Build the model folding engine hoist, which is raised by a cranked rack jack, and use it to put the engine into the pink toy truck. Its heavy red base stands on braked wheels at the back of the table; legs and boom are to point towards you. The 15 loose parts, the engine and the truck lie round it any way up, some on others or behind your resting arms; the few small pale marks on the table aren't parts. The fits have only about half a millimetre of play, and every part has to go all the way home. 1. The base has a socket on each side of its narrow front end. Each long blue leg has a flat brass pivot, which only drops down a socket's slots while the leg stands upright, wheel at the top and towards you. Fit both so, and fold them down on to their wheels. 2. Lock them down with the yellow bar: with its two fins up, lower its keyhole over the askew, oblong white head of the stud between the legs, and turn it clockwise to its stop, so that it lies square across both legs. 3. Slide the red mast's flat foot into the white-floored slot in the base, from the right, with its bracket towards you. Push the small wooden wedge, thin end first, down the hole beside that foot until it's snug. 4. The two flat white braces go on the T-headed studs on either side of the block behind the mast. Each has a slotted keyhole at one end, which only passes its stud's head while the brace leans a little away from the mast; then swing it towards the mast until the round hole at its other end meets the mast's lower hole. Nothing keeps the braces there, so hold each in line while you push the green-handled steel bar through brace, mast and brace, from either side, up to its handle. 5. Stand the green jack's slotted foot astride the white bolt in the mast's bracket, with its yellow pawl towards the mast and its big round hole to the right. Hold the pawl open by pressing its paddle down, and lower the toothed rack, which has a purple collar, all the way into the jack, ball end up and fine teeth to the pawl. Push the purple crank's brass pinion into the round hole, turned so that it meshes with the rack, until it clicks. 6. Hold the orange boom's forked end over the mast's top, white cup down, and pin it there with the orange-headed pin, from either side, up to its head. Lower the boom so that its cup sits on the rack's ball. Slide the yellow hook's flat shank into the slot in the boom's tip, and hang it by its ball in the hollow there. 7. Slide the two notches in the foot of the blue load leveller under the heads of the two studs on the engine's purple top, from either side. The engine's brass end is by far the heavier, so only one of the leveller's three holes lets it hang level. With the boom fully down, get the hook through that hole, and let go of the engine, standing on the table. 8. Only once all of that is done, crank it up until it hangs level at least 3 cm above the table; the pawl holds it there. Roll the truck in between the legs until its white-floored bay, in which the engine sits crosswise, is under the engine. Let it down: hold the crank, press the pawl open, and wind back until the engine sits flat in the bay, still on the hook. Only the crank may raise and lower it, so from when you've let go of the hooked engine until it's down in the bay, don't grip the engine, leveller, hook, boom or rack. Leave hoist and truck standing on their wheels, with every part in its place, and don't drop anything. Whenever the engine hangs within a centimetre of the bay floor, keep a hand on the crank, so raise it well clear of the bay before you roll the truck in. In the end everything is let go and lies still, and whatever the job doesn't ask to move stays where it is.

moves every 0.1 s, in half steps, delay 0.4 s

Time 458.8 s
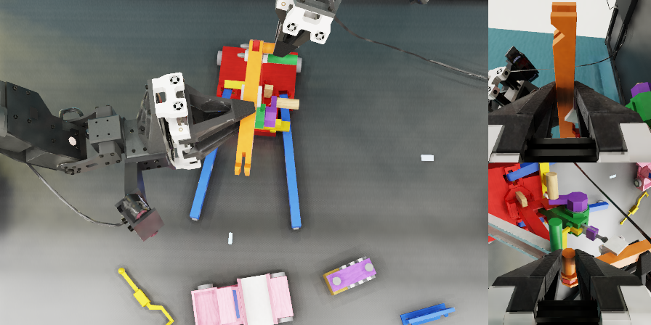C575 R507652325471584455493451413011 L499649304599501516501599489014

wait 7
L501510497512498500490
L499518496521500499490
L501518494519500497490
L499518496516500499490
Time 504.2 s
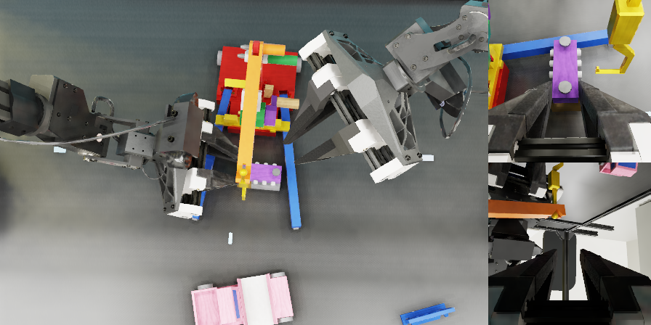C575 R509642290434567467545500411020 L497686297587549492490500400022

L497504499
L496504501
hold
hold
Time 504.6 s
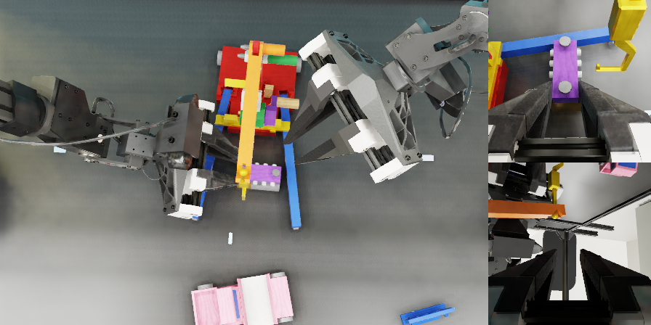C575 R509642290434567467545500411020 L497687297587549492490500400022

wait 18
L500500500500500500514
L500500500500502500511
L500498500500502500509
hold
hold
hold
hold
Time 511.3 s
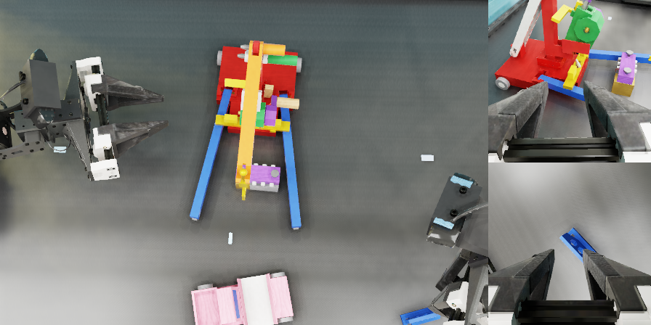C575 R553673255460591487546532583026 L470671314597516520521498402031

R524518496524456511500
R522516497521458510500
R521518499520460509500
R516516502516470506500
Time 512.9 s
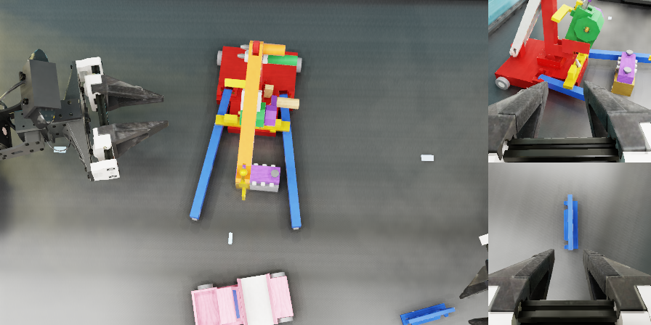C575 R563678251451586485475502597026 L470671314597516520521498402031

R501506502
hold
hold
hold
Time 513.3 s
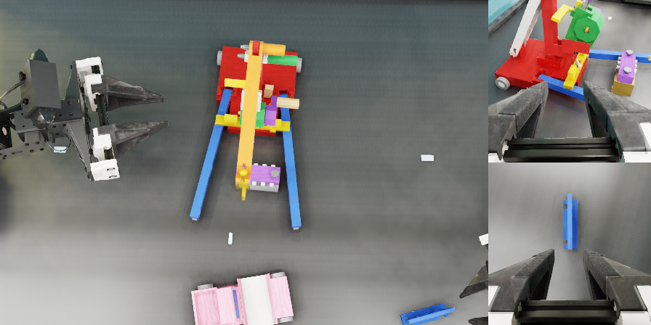C575 R563679251451586486474501597026 L470671314597516520521498402031

hold
hold
R492514498
R486528497502504499500
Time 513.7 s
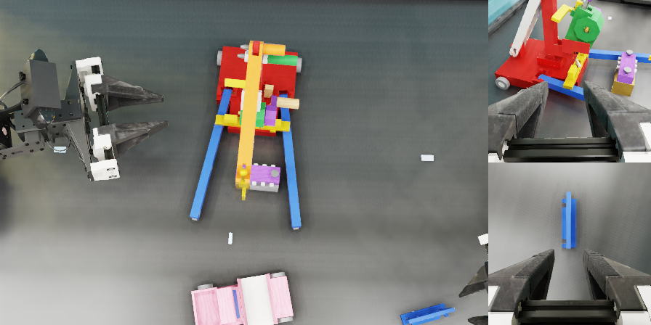C575 R563679252451586486474501597026 L470671314597516520521498402031

R487526499
R487524502
R485520503
R485520503
R488518503
R491516504
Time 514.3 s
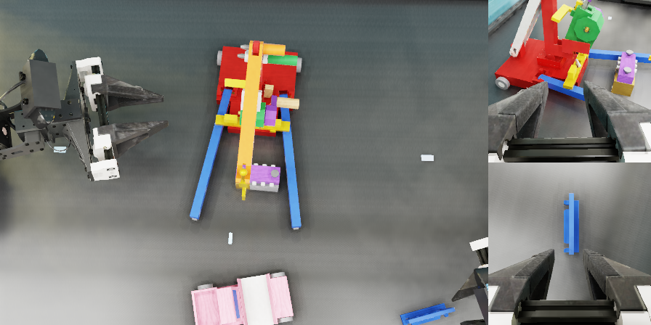C575 R562683250451586487474500597026 L470671314597516520521498402031

R489514502
R489512502
R491510504
R493508507
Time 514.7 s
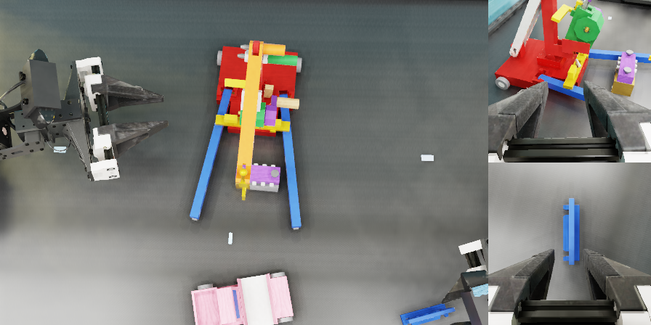C575 R560687250451586487474500597026 L470671314597516520521498402031

R494504506
R496500505
R498498504
R498498504
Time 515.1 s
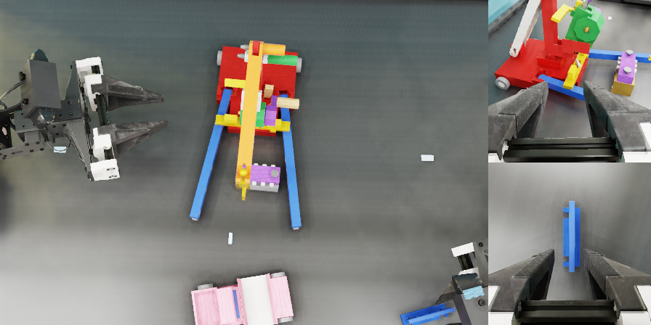C575 R559689250452587487474500596026 L470671314597516520521498402031

R499498506
R498498504
hold
hold
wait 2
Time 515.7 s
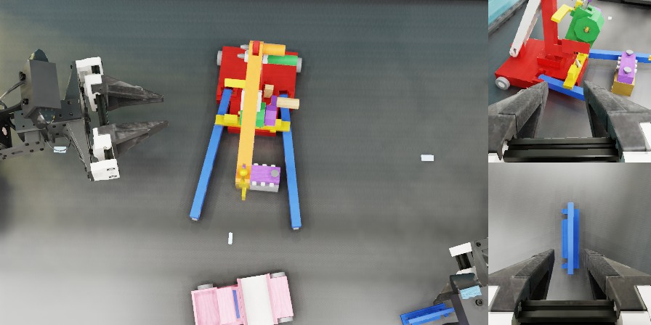C575 R558689250452587488474499597026 L470671314597516520521498402031

hold
R500500500500500500474
R500500500500500500474
R500502500500500500487
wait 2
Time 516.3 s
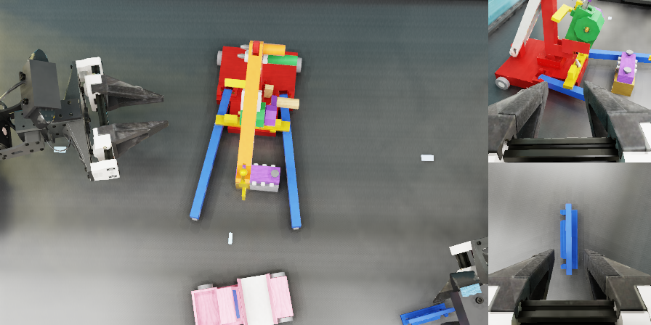C575 R558689250451586488475500597019 L470671314597516520521498402031

hold
hold
hold
hold
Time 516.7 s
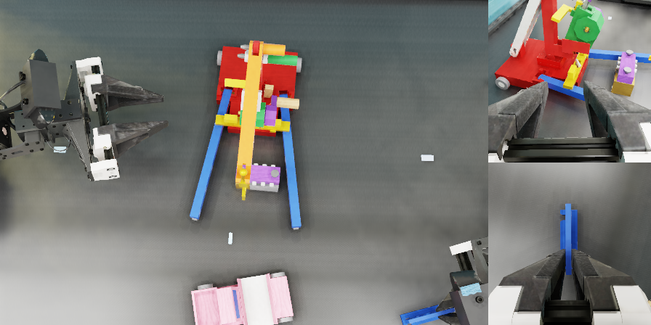C575 R558689250451586488475500597004 L470671314597516520521498402031

hold
R500488500 L508504490498506504519
R499478498 L518506481495510508519
R489454498 L526508471493516512511
R480432491496502501497 L538506463492520513500
R453432497494508499497 L540506462494522516500
R432446506493514497497 L538506463497522517500
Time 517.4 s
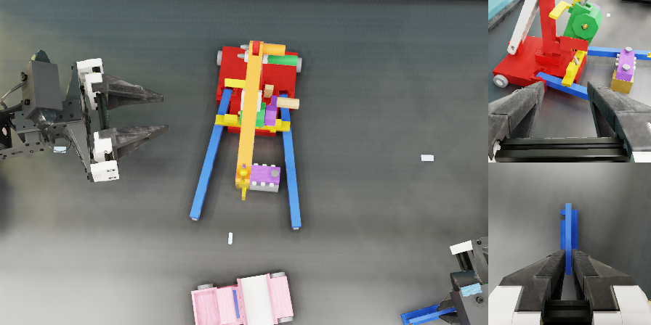C575 R559689251452587488475499597004 L470673313596519519519498402043

R426458508493514497497 L532502469498520516500
R422466515494514499497 L530500473500518514500
R419470519496512501497 L530500476504516517500
R414472525496514501497 L531500478504514517500
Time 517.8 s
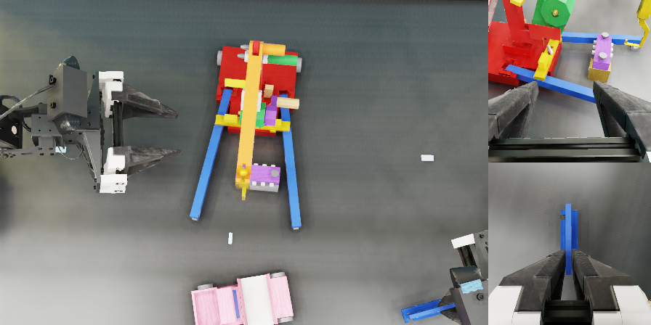C575 R555681252453588490476498597004 L475676306595530506508494401049

R438476514495508503497 L523494485504510509500
R441480519496508505497 L521492491504508509500
R434478527496508505497 L523490495507508510500
R421478540496510505497 L526490492509508513500
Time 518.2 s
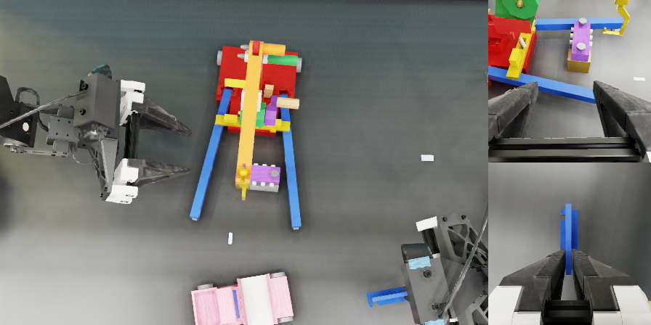C575 R543677257455589493484500599004 L478679301591542496498494400049

R439478528496508505497 L521490496507506507500
R441480531497508507497 L526488500507504503500
R438480536497508507497 L528494503504500502500
R426480551498510508497 L532498501505500504500
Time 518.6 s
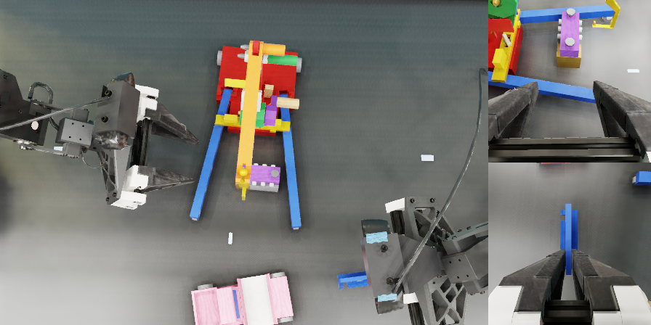C575 R534677262456590495489500599004 L480681299586551492493496400049

R443480537498508508497 L526498500
R447482539498506508497 L518496502
R441480545498506508497 L515492505
R435480562498510511497 L515490505
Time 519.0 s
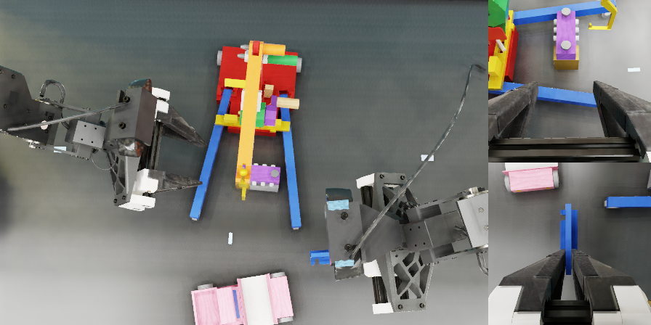C575 R525676269456590497494500600004 L483681298583555492491499400049

R449480543497508509497 L512490504
R453480545499506510497 L512490504
R448480553499506510497 L509494503
R445480562499508510497 L506496501
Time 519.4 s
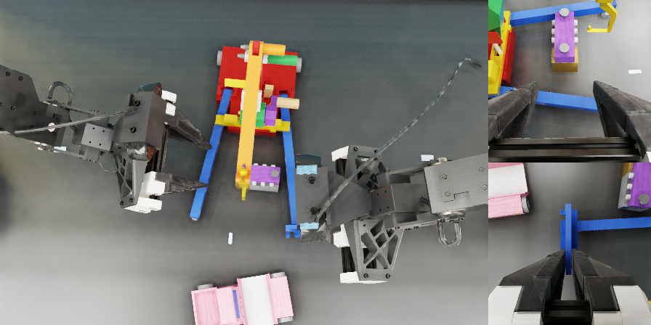C575 R518677278455589499499500600004 L484682297582557492491500400049

R451480563500508512497 L503498501
R456480553502506511497
R464480540501506509497
R467478534501504509497
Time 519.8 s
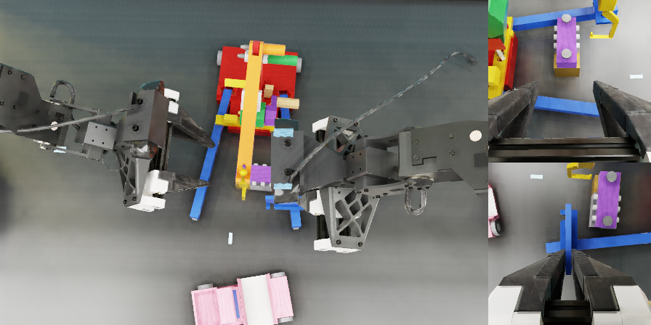C575 R512677287454589501503501600004 L485681298582556492491500400049

R470478531501502509497
R475478524501502509497
R474476519501502509497
R477478515501502509497
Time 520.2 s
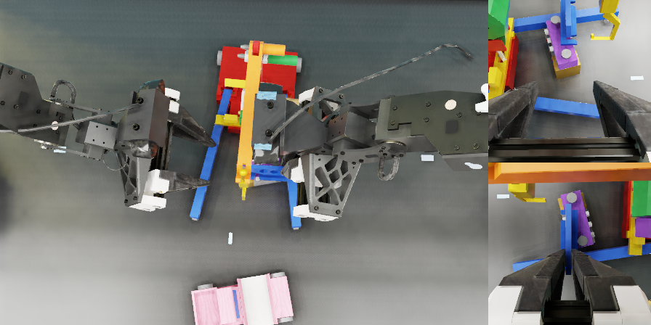C575 R508678296453588503507500600004 L485681298582556493491500400049

R476478518502502511497
R478480510502500511497
R481486500501500509497
R482488495500500507497
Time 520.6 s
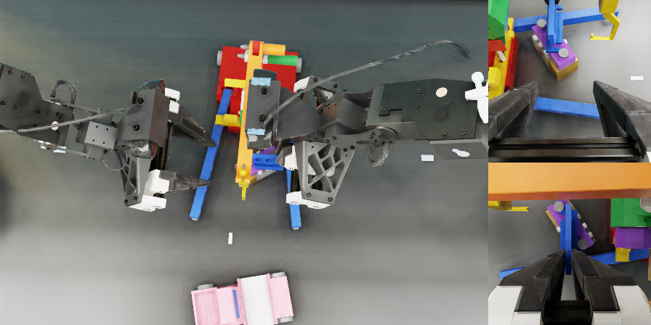C575 R506678300453588504509500600004 L485681298583556493491500400049

R484488494
R487486494
R487488494
R488488496
